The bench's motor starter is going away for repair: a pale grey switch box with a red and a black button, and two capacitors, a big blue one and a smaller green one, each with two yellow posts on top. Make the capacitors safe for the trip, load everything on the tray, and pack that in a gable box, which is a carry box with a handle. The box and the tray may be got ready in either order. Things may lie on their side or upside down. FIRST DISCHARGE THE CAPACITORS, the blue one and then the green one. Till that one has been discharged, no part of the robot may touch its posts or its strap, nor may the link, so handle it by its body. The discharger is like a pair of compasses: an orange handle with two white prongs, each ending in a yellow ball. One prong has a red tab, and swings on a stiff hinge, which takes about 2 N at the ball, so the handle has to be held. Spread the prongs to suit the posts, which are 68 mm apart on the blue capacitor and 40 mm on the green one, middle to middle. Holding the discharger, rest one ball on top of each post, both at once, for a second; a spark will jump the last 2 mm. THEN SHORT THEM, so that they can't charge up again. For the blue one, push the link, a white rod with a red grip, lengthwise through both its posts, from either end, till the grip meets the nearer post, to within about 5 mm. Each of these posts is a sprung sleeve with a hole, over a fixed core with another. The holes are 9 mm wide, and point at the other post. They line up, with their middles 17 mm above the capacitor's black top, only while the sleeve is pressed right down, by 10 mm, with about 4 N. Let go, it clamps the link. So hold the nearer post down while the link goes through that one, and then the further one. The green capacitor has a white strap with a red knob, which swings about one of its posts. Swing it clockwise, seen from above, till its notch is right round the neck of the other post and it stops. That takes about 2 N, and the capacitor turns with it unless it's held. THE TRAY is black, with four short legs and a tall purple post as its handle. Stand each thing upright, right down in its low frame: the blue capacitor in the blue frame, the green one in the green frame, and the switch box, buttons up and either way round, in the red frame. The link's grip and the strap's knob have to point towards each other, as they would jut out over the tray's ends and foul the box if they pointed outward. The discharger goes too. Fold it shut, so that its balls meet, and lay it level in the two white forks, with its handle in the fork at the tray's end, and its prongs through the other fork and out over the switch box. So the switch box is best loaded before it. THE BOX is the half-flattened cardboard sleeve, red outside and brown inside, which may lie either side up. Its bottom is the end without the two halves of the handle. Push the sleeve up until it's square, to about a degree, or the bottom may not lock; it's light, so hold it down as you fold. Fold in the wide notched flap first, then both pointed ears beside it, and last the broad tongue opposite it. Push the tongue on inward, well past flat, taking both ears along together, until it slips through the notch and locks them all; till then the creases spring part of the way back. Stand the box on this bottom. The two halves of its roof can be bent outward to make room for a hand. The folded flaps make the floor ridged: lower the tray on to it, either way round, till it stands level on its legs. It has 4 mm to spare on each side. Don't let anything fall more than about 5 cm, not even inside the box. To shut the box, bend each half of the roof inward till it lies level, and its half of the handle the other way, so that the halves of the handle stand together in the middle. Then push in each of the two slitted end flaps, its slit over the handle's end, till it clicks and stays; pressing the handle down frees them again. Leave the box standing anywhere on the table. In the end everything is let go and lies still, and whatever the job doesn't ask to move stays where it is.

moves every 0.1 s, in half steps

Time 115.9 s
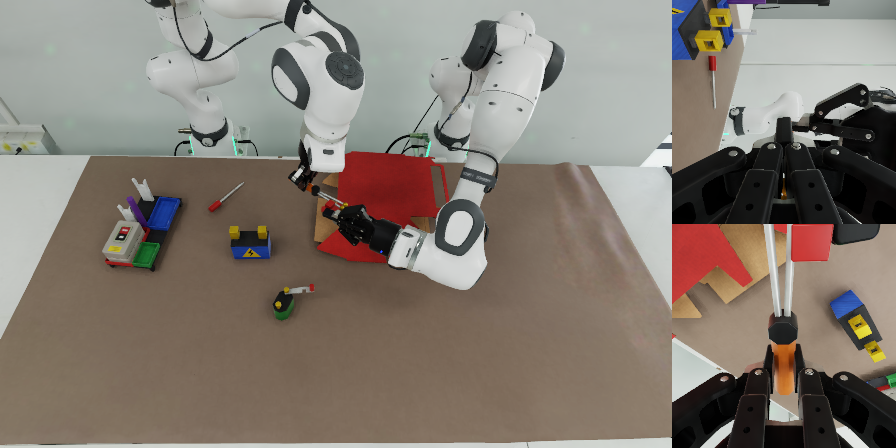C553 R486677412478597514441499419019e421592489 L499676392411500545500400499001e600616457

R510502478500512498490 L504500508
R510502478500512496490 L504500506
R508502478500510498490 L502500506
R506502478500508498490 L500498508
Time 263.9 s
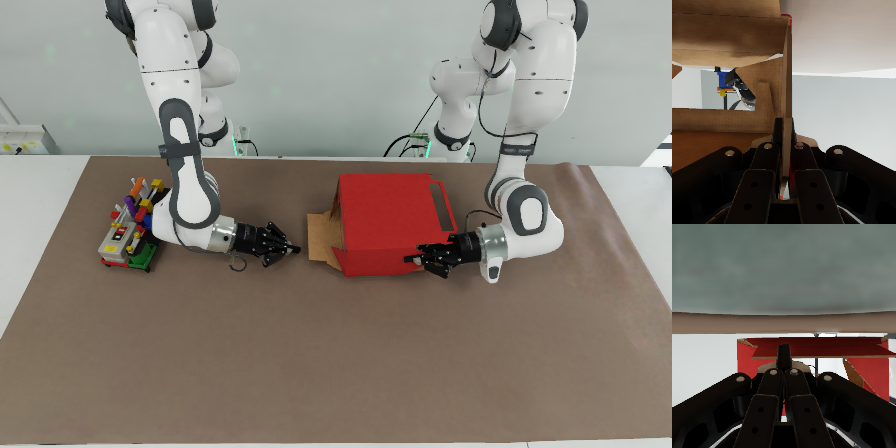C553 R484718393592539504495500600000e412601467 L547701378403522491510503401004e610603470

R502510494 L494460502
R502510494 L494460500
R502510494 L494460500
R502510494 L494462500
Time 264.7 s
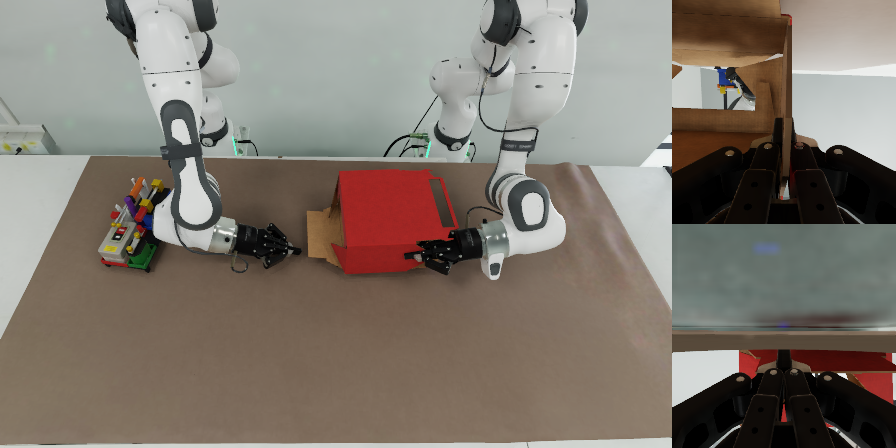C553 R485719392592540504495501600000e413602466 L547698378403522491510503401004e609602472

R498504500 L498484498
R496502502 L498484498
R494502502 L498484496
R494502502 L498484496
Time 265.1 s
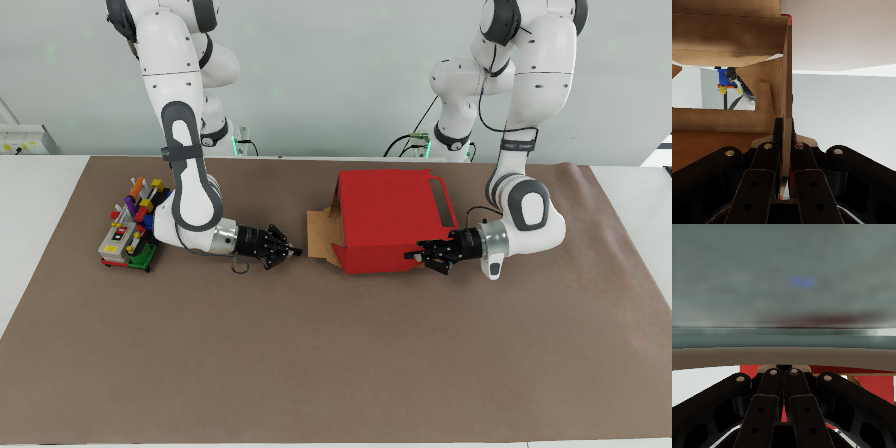C553 R485719392592540505495501600000e413602466 L547698379403522491510503401004e609602472

R496500502 L498484496
R496500502 L498484496
R498500502 L498484496
R496500502 L498484496
R496500504 L498488498
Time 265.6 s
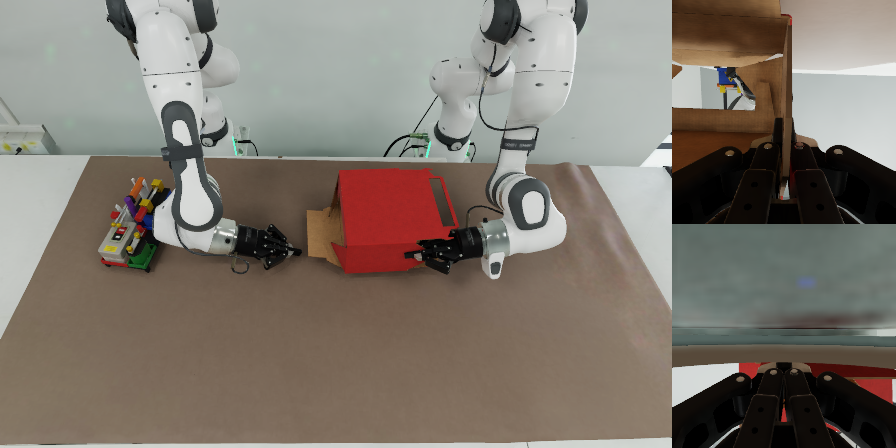C553 R485719392591540505494501600000e413602466 L547697378403522491510503401004e609601472

R498500502 L498492498
L498496498
hold
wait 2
R510500502
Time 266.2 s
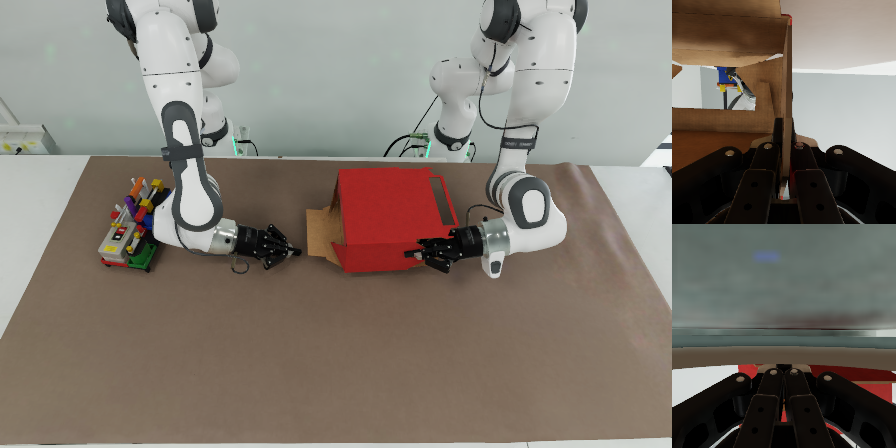C553 R485719392591541505494501600000e413602466 L547697378403522491510503401004e609601473

R522500504
R534500505
R540500503
R544500501
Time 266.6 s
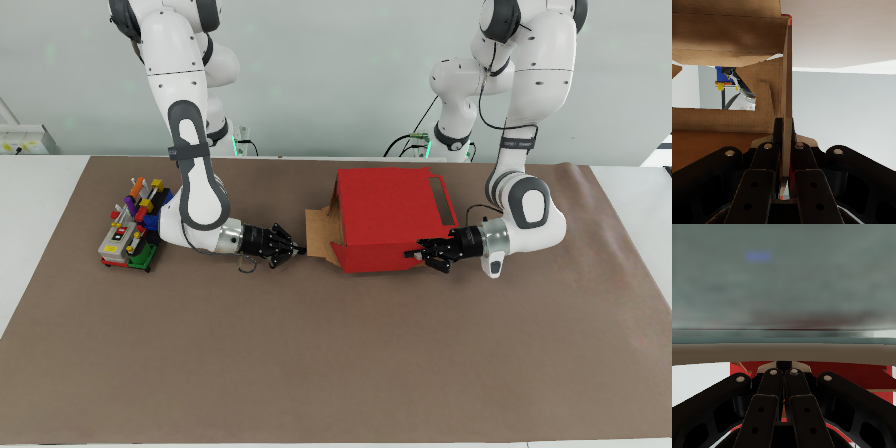C553 R489719393591542507492500600000e415602466 L546696378403522490511503401004e609601473

R546498497
R534498495
R522496490502506496500
R514496490502508496500 L500512500
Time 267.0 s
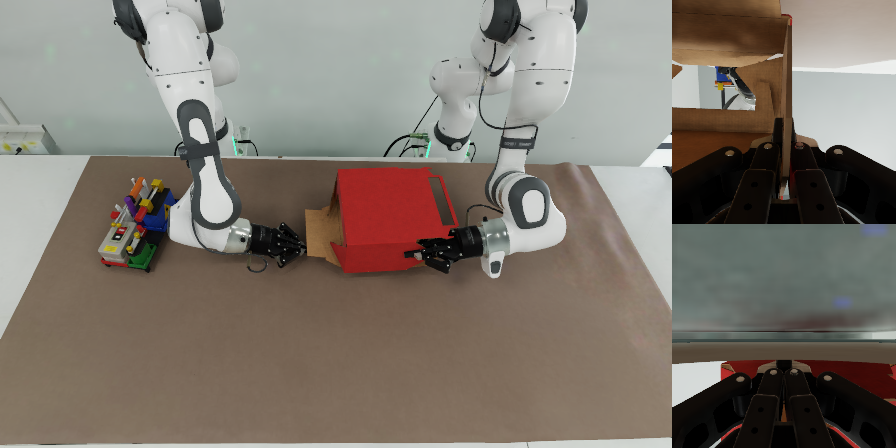C553 R493720394590543509490500600000e416603466 L546696378403521490511503401004e609601473

R508496488502508496500 L500522500
R508494490500508496500 L500534500
R508494490500508496500 L500542498
R508494490500508496500 L500548494
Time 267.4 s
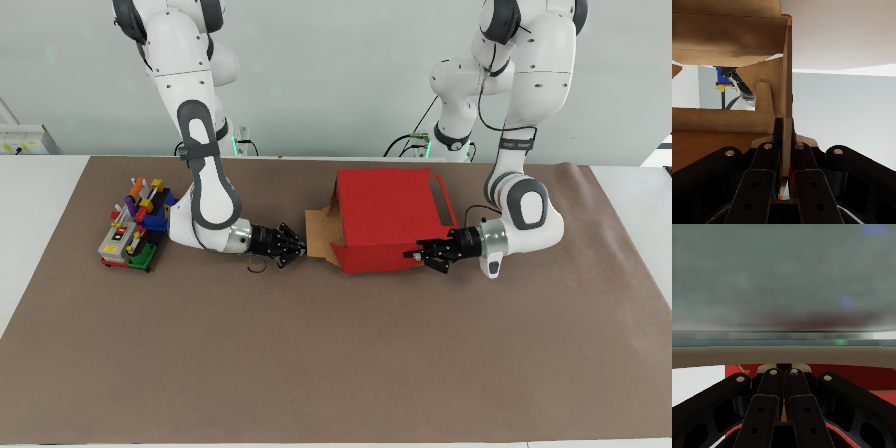C553 R493720394590543509490500600000e416603466 L547699379403522490511504401004e609601472

R508494490500508496500 L500550492
R514480490500508494500 L500540492
R518466492500508494500 L500528490
R524456495500506496500 L500518488
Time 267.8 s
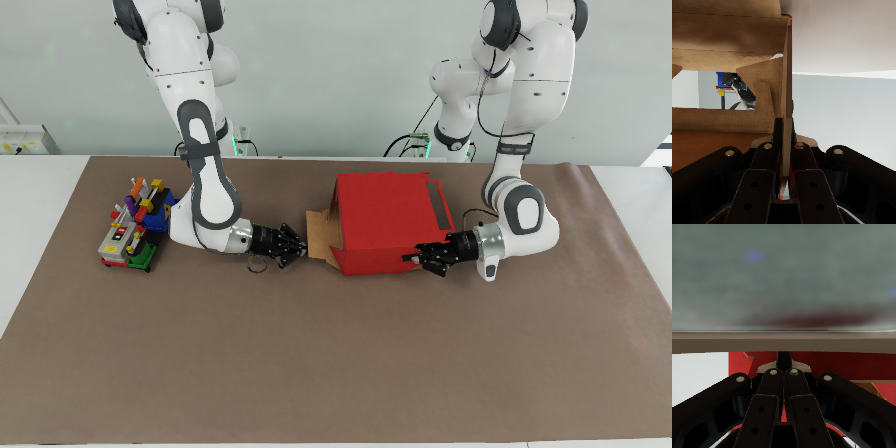C553 R494719393590542508491500600000e416602466 L547703380403521490511505401004e610603470

R528446497500506496500 L500514488
R534442499500506496500 L500512488
R538442503500506498500 L500512488
R540446505500506498500 L500512488
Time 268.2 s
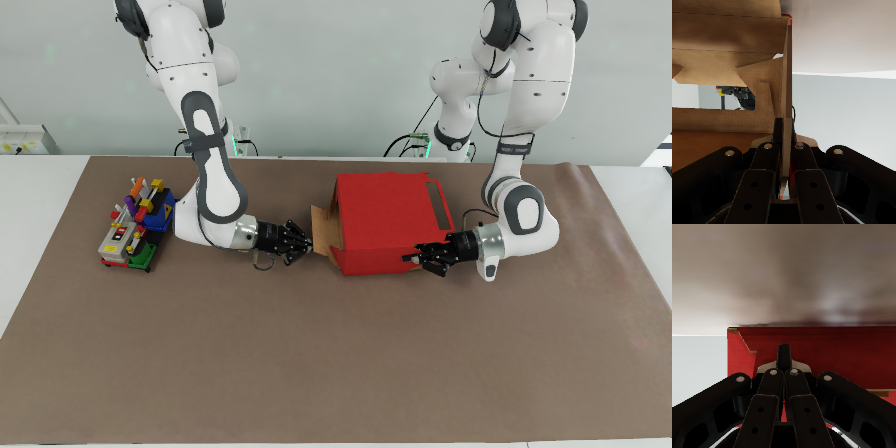C553 R498714393590542508491500600000e417601468 L547703380403521490511504401004e610603470

R544450505500506498500 L500512488
R558450507500506496500 L498512488
R570452507500506494500 L498512490
R570458509500504496500 L498510492
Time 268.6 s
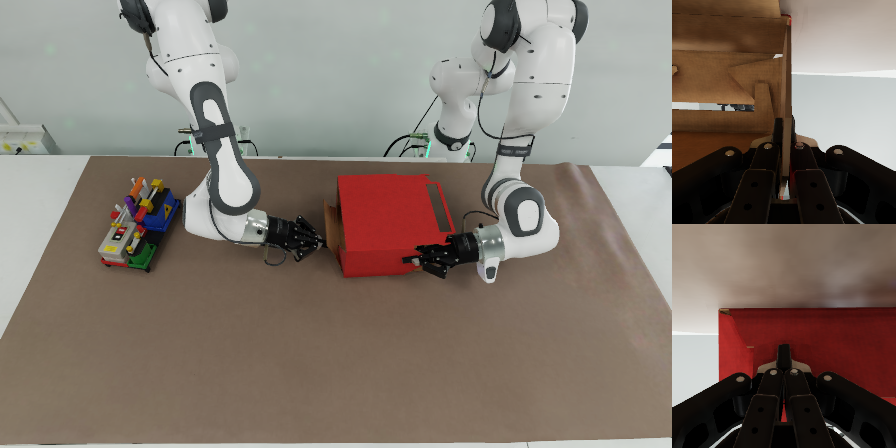C553 R505710393590542507492500600000e418600470 L547704379403521490511503401004e610604469

R566466509500504496500 L498506494
R562474507500504496500 L498506496
R558480507500504494500 L498506496
R554488505502504494500 L498506496
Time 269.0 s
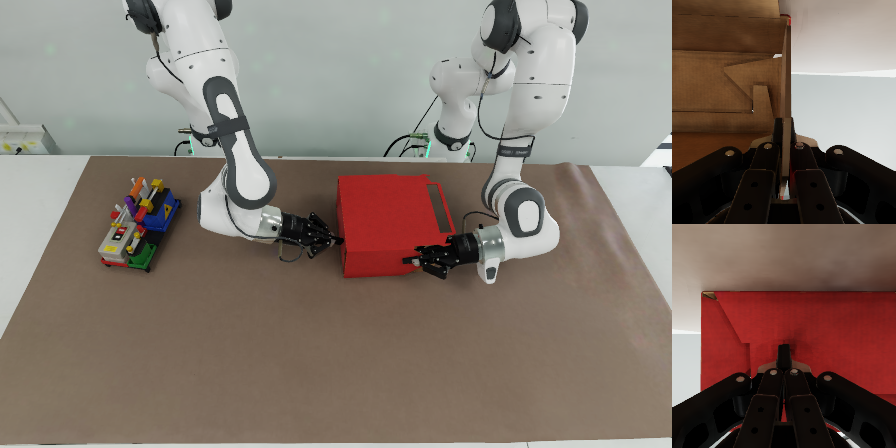C553 R512708394590543507492501600000e420600471 L547704378403521489511503401004e610604469

R552492503502504494500 L498506498
R554496505502504494500 L494506500
R550496507502504494500 L490506500
R548498507502502494500 L490506502
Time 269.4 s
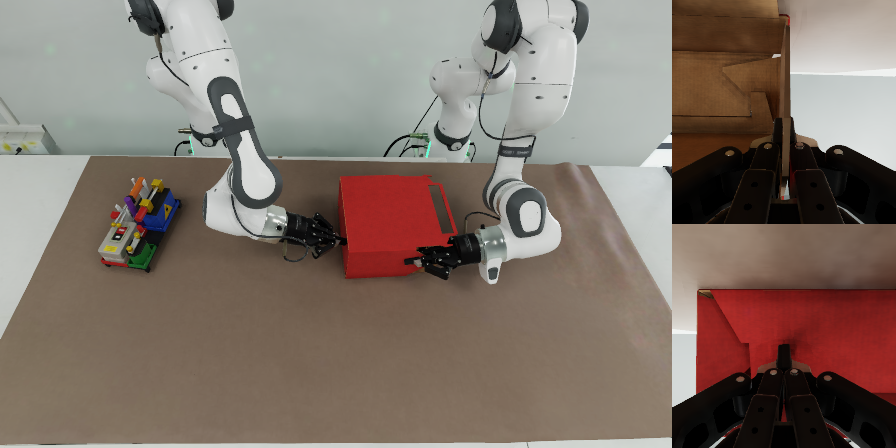C553 R515708394590543506493501600000e421601471 L548704378403521489512502401004e610604469

R546500507502502494500 L490506502
R542502505502502494500 L490506502
R542504505502502494500 L490506502
R540506505 L490506502
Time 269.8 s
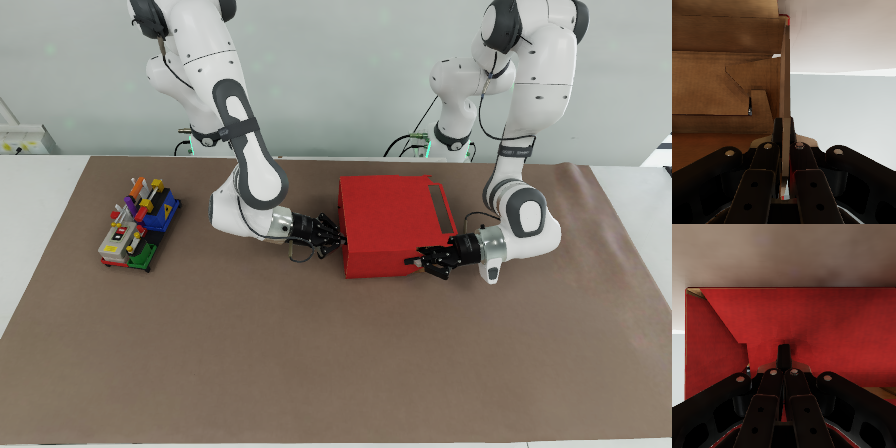C553 R518709394590543507493500600000e422601470 L548704378403521489512502401004e610604469

R536504503 L490506502
R530502503 L490506502
R526500503 L490506502
R524498503 L490506502
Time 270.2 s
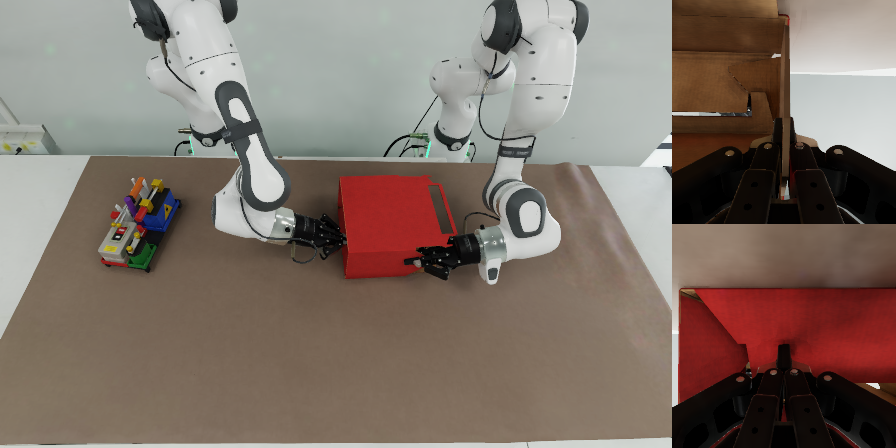C553 R519710394590542507493500600000e423602469 L548704378403521489512502401004e610604469

R524498503 L490506504
R520500502 L492506504
R512502502 L494506504
L498506504
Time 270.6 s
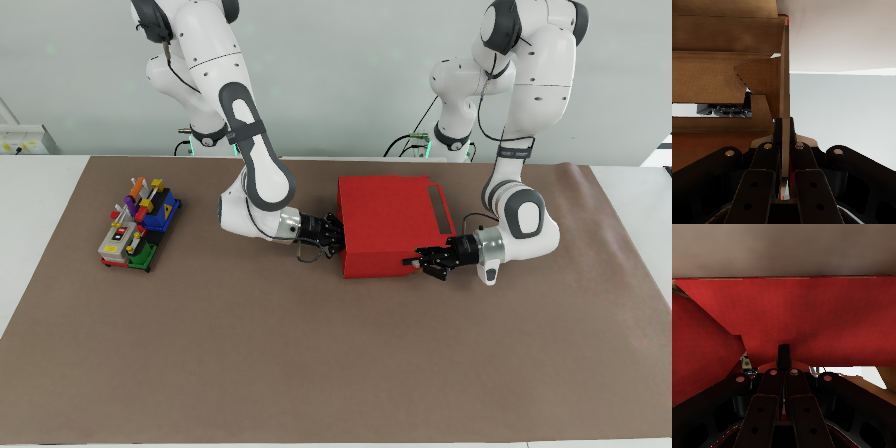C553 R523709395591541506494499600000e424603469 L547704378403521490511502401004e610604468

R496502498 L500506504
R492500498 L500506504
R492500498 L500506504
R492500498 L500506504
R492500498 L500506504
R492500498 L500506504
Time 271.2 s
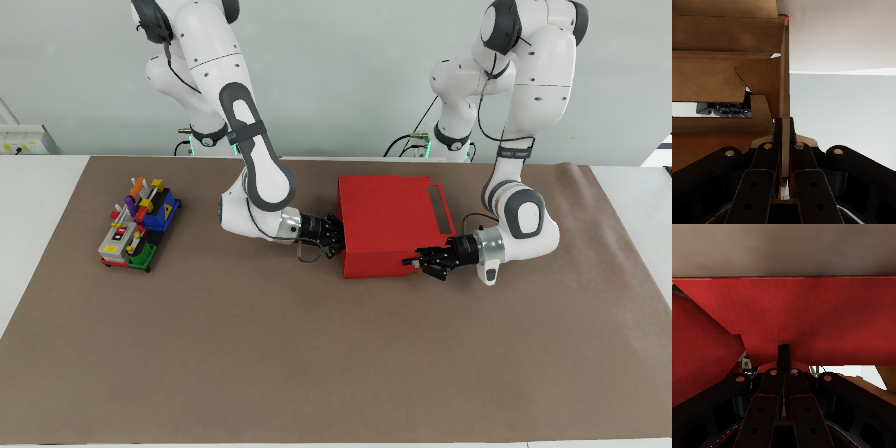C553 R523709395591540506493500600000e424603469 L547704378403521490511502401004e610604468

R492500498 L500506504
R492500498 L500506504
R492500498 L500506504
R466490495 L500506504
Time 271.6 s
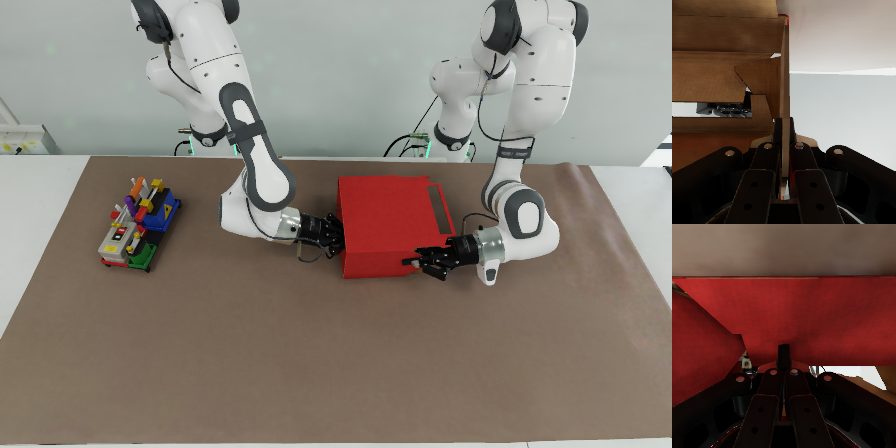C553 R523709395591540506493500600000e424603469 L546704378403521490511502401004e610604468

R440478495 L500506504
R418466496 L502506504
R404454506 L504506504
R396446518 L508504502
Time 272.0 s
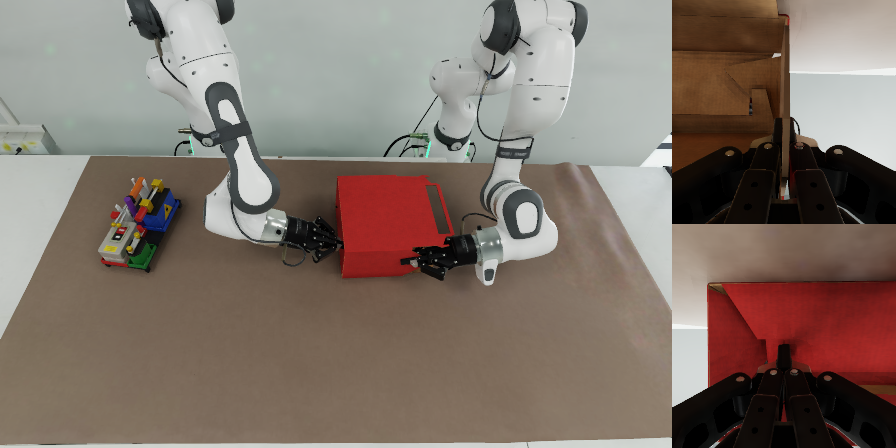C553 R514707390592540503497501600000e421601470 L546704378403521490510502401004e610604468

R393442526502494502500 L508504502
R397442530502492504500 L508504502
R419454534504492504500 L508504502
R429460535506492504500 L508504502
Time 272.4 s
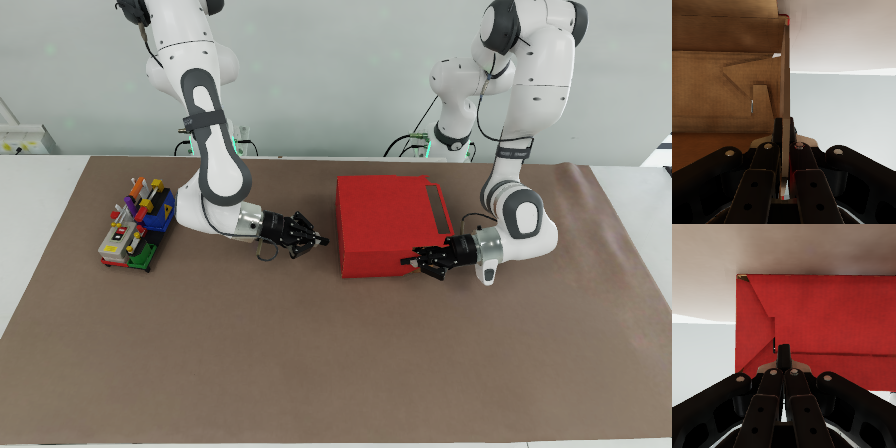C553 R502701389592539502497503600000e416598474 L546704378403521490510502401004e610604468

R439466535506492504500 L508504502
R443470533506494504500 L508504502
R447472531508494504500 L508504502
R451474533508494504500 L508504502
